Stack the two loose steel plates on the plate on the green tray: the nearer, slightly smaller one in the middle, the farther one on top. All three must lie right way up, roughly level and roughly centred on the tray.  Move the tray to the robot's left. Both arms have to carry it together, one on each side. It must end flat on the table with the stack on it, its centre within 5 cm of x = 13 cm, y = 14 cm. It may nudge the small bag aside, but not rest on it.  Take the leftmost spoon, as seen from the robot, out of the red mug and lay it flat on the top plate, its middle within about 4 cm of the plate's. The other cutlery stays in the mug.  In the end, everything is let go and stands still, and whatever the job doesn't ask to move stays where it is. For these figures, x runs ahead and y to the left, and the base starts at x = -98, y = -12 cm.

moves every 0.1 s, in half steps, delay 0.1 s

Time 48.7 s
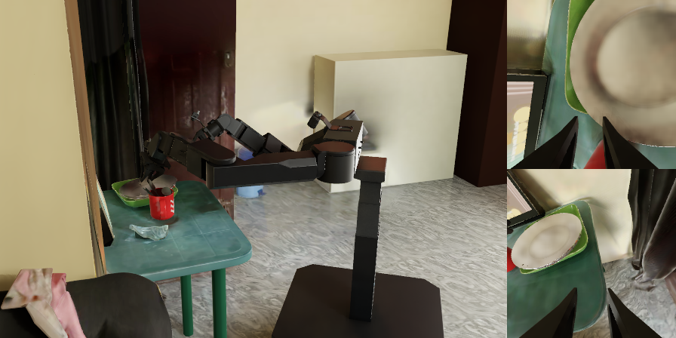C519 R437662781424555466482531593031e535680817 L403669710453588509577535553025e477627646

R455512494496504487500 L476488496512484492500
R453512482492502486500 L480490495512482490500e499482517
R442520479493502481500 L481494493517476487500e497482520
R452514485494502487500 L479488492507484496500
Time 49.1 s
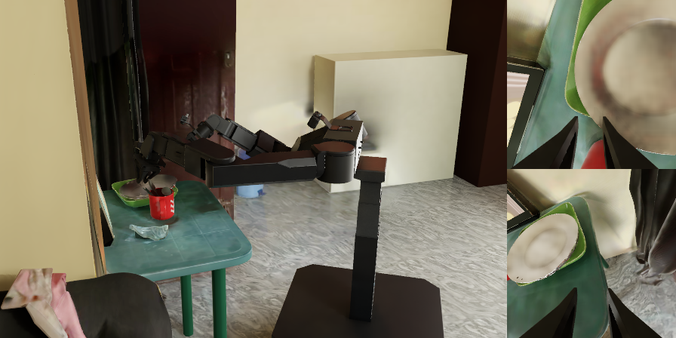C519 R427665779429561466487537592031e528674814 L400670709460591512571522567025e476627648

R453512482494502487500 L479482492510482493500
R446522484493504481500 L477484494516476489500
R454514486494504485500 L480484497513482494500
R456512477494502487500 L484488496512484492500
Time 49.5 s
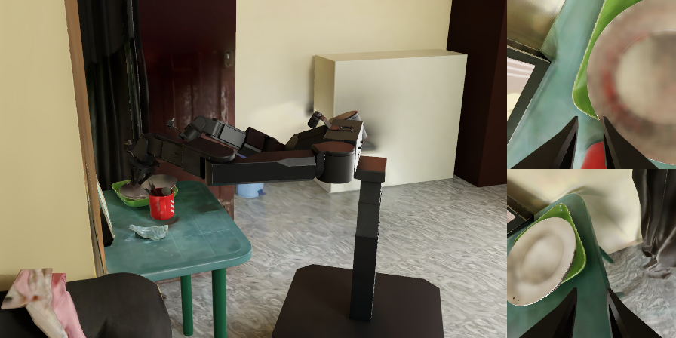C519 R418668775434566464493542590031e520667807 L397670706464592513563513577025e476626651

R453520482494504485500e463446467 L484490494513480488500
R459520487493504483500 L482490497512482490500e499482525
R467516487496502487500 L479494492512484492500e498484523
R472518489494504487500 L474492476505484496500
